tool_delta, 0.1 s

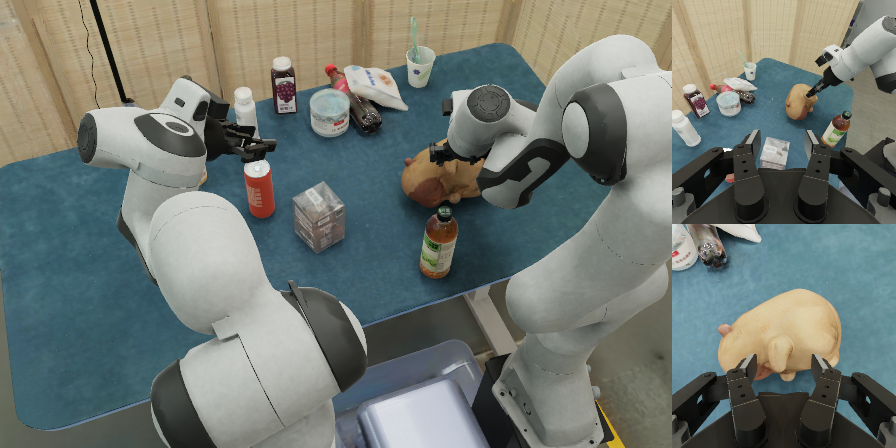R 255 1122 1025, 0 90 43, 100 -2 4, 59. L -137 883 857, 62 56 54, 71 -11 -70, 49. Camera 1277, 0 80 61, 100 0 0

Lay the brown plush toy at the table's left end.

R504495520500499503499 L500500500500500500499
